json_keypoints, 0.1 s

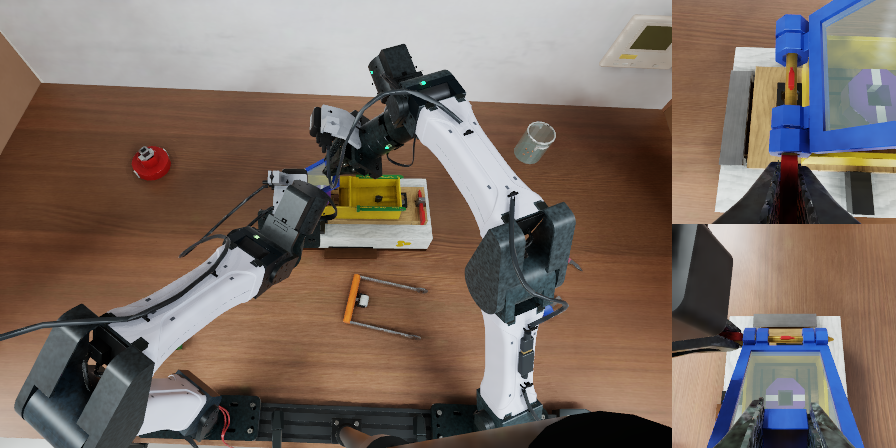R 398 42 214, -2 68 -73, 100 3 0, 19. L 343 106 133, 71 1 -71, 3 -100 2, 7. Camera -32 33 836, 45 0 -89, 3 -100 2
{"right": {"points": [400.4, -40.2, 301.2, 378.9, 41.3, 213.6, 417.4, 42.4, 213.6]}, "left": {"points": [258.3, 105.8, 217.6, 343.7, 93.0, 133.3, 342.9, 119.8, 132.7]}}

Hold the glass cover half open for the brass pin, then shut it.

{"right": {"points": [400.6, -40.3, 301.2, 380.6, 41.3, 213.7, 415.9, 42.3, 213.7]}, "left": {"points": [257.7, 105.5, 218.7, 343.7, 84.6, 134.9, 342.5, 127.1, 133.8]}}
